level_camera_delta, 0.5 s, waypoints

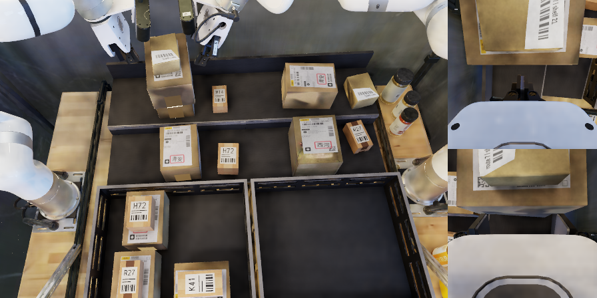R -79 693 619, -46 89 -7, -14 1 99, 79. L -250 688 594, 19 98 2, 15 0 -99, 0. Camera 988, -1 90 43, 100 2 0

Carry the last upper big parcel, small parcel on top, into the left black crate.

R499532498500501499501 L500526499500499500500
